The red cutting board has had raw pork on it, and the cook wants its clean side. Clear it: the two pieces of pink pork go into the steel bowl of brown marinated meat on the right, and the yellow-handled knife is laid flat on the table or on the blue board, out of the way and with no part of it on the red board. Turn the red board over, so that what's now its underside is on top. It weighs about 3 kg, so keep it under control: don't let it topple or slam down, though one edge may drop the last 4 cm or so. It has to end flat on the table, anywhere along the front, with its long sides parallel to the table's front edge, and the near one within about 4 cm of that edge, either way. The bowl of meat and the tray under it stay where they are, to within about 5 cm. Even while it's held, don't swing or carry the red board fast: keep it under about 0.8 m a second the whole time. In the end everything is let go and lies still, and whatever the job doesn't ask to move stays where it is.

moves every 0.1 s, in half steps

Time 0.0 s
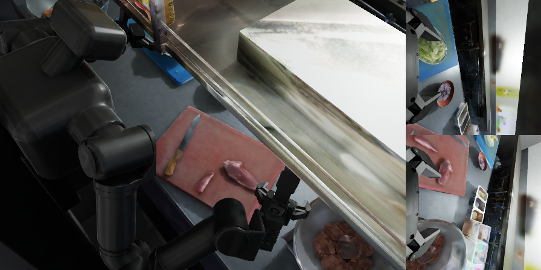C555 R560741368540558571587499451107e460729313 L462740533590526536537500407107e360736447

R500502509500496500500e504500500
R501508534501486498500e517500502
R500516569501472498500e535500506
R494524597499460497500e552498507
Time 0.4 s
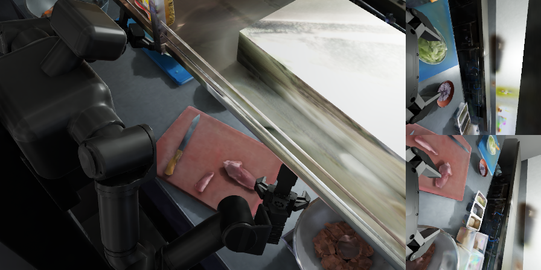C555 R559743377530558576593498464107e464729314 L462740533590526536537500407107e360736447

R486534613498450495500e563494508
R472546618495442496500e571490510
R460556612492438498500e574486511
R451566594488438497500e576480512
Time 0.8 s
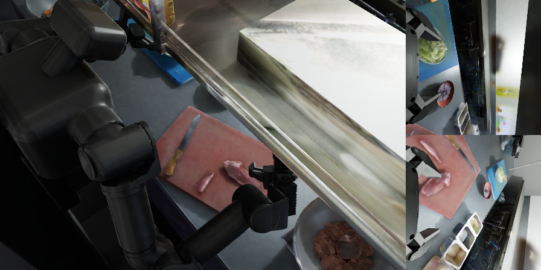C555 R552752400499560580600494506107e478727316 L462740533590526536537500407107e360736447

R446574567484440497500e573476509
R444580538481442498500e567472508
R452578512479448499500e561472507
R460574490479456499500e553472505
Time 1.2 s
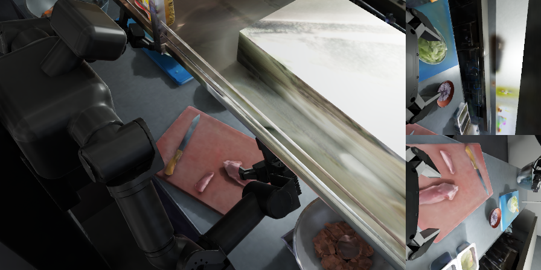C555 R541768407470570565589496545107e490722317 L462740533590526536537500407107e360736447

R469560476481464498500e541474502
R481546471485472499500e530480501
R490528480491484500500e519488502
R498512490496494500500e509494500
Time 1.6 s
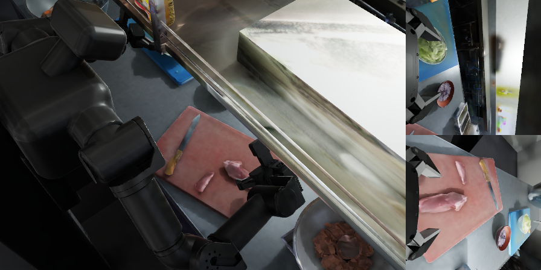C555 R537776403461575554581500559107e496718317 L462740533590526536537500407107e360736447

R500504496
R503500499
hold
hold
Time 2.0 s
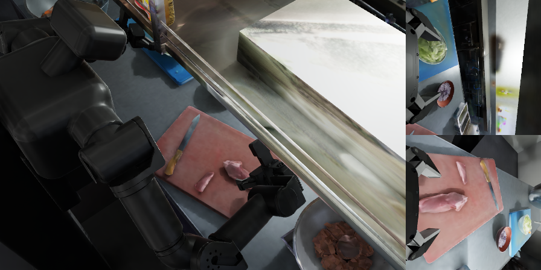C555 R537776403461575553580500560107e496718318 L462740533590526536537500407107e360736447

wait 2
L507500495500502500500e504500502
L531496477501512498500e510502507
L564492449504524497500e520506514
L594488421506536496500e531508519
L614486393507548495500e541508526
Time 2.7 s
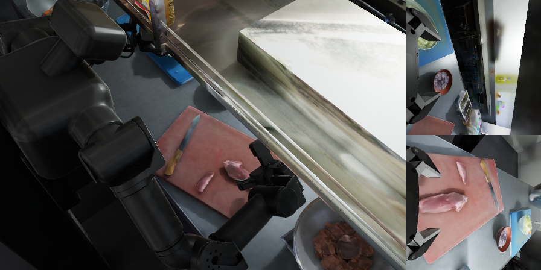C555 R537776403460575553580500560107e496718318 L476739520596524518518502402107e365737450

L624482366510556494500e549508532
L625482341515564496500e554506535
L616486314519572498500e561504538
L597492298521578501500e564500542
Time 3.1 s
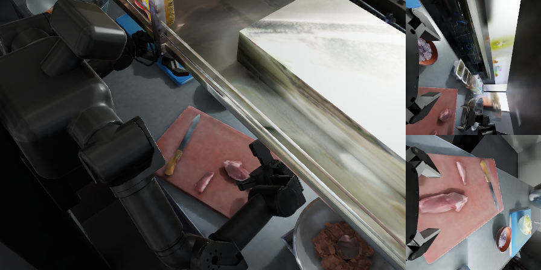C555 R537776403460575553580500560107e496718318 L499737486594523474470513405107e375738457

L571504288527582504500e566496543
L541518289534584507500e566492543
L509538300539584512500e564488542
L479554321541582515500e562484541
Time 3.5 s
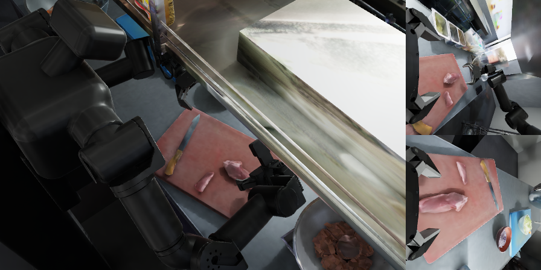C555 R537776403460575553580500560107e496718318 L505743444561541433421527445107e388736465

L452572350544580519500e559482539
L434582384548576521500e555480538
L424586422548570521500e550478535
L421584456547564522500e544478532
